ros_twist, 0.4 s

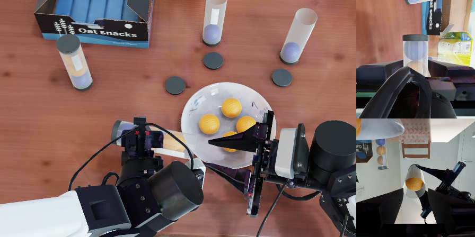R 244 -46 121, 20 97 -14, -98 20 0, 37. L 268 69 121, 86 5 -51, 51 -6 86, 41. Camera -3 6 741, 44 1 -90, 4 -100 1

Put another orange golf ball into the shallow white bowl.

right_twist: {linear: {x: 0.004, y: 0.006, z: 0.000}, angular: {x: 0.00, y: 0.00, z: 0.00}}
right_gripper: {position: 0.036}
left_twist: {linear: {x: 0.000, y: 0.000, z: 0.000}, angular: {x: 0.00, y: 0.00, z: 0.00}}
left_gripper: {position: 0.000}
